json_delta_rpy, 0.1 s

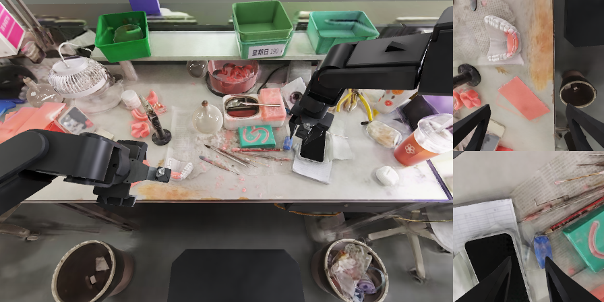R 543 -175 54, -22 14 -96, 52 85 0, 39. L 403 239 107, 25 0 -97, -96 12 -25, 85. Base. Camera 218 25 538, 51 2 -86, 1 -100 -2

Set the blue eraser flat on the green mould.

{"right": {"position": {"x": -1.8, "y": 6.8, "z": 0.2}, "rotation": {"roll": 0.0, "pitch": 0.2, "yaw": 2.1}}, "left": {"grip": 0.86}}
